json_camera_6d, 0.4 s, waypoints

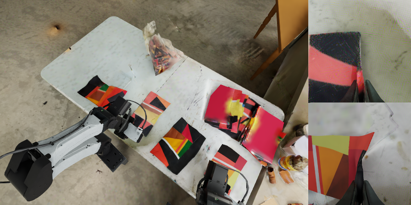R 248 339 627, 49 34 80, -54 84 -2, 9. L -93 136 781, 45 39 80, -48 86 -15, 9. Camera 787, 0 -43 -90
{"right": {"position": [0.248, 0.339, 0.627], "rotation": [0.682, 0.423, -0.597, -0.542, 0.840, -0.023], "gripper": 0.009}, "left": {"position": [-0.093, 0.136, 0.781], "rotation": [0.754, 0.319, -0.574, -0.481, 0.864, -0.152], "gripper": 0.009}}

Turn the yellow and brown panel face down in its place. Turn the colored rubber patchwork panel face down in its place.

{"right": {"position": [0.235, 0.355, 0.630], "rotation": [0.699, 0.433, -0.570, -0.566, 0.822, -0.070], "gripper": 0.006}, "left": {"position": [-0.093, 0.136, 0.781], "rotation": [0.753, 0.320, -0.574, -0.482, 0.863, -0.151], "gripper": 0.007}}
